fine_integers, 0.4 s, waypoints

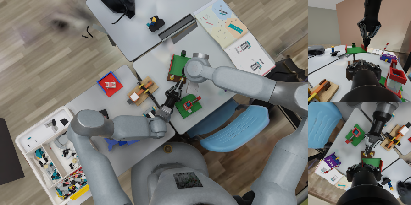R 533 -120 150, 24 -8 -97, 31 95 0, 5. L 515 -86 89, 81 -53 -26, -55 -84 1, 7. Camera 257 85 1165, 14 -2 -99, -10 -100 0
53298,-11973,14988,4534,28521,-628,492,51503,-8560,8853,21552,-6369,16475,742

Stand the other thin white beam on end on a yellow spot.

53282,-11955,14962,4567,28501,-640,0,52714,-9321,8681,21576,-6378,16508,0
